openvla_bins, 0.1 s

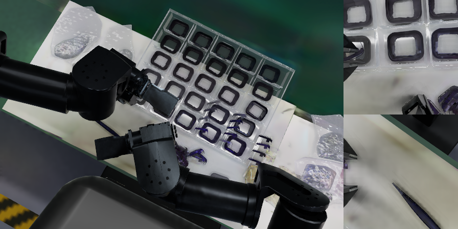R -45 86 848, -1 19 98, -17 -97 18, 39. L -102 -52 857, 0 19 98, -54 83 -16, 15. Camera 859, 0 -19 -98

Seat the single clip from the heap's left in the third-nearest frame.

127 126 127 128 128 128 79 128 128 128 128 128 127 32
